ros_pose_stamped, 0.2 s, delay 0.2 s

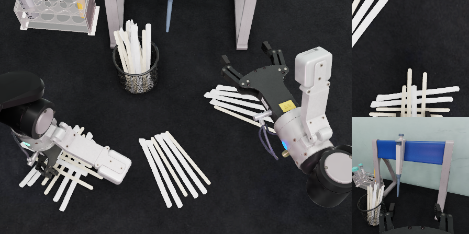R 553 -127 202, 89 42 -16, 41 -91 -5, 71. L 413 211 15, 1 0 -100, -91 42 0, 45. Camera 164 -1 855, 38 -1 -93, 2 -100 2
right_pose: {position: {x: 0.5526, y: -0.1270, z: 0.2020}, orientation: {x: -0.748, y: -0.145, z: -0.629, w: 0.157}}
right_gripper: {position: 0.0712}
left_pose: {position: {x: 0.4130, y: 0.2108, z: 0.0149}, orientation: {x: -0.536, y: 0.844, z: -0.001, w: 0.003}}
left_gripper: {position: 0.0453}

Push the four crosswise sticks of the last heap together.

right_pose: {position: {x: 0.5557, y: -0.1762, z: 0.2011}, orientation: {x: -0.740, y: -0.140, z: -0.642, w: 0.143}}
right_gripper: {position: 0.0715}
left_pose: {position: {x: 0.4137, y: 0.2107, z: 0.0149}, orientation: {x: -0.536, y: 0.844, z: -0.002, w: 0.003}}
left_gripper: {position: 0.0241}
